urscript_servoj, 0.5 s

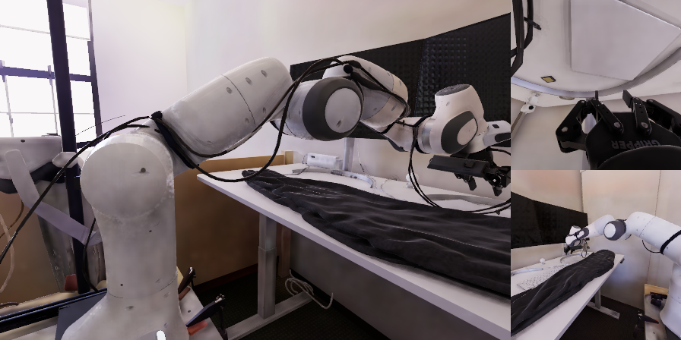R joints -15 57 3 -51 -4 146 4, 907 -216 62, 57 -14 -81, 25 97 1, 58. Camera -59 -431 249, 55 82 -18, 83 -55 1
servoj([-0.2610, 0.9995, 0.0526, -0.8932, -0.0756, 2.5485, 0.0760])
rq_move(86)

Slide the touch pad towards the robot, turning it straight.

servoj([-0.1400, 1.0511, -0.1625, -0.8726, -0.1507, 2.6248, 0.4373])
